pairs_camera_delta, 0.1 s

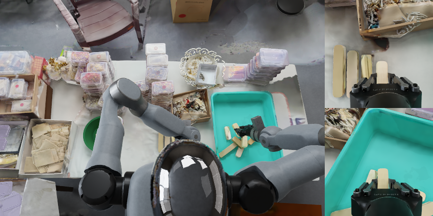R 413 112 1298, -19 -5 98, 92 -35 16, 26. L 109 186 1313, -2 19 98, 100 2 1, 27. Camera 1329, 1 -35 -94

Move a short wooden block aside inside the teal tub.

R: position x=+6 y=-18 z=+26 rotation rx=+0.2 ry=+0.4 rz=-0.4 grip=-26 | L: position x=-2 y=+2 z=+10 rotation rx=+0.3 ry=-0.2 rz=-0.1 grip=-6
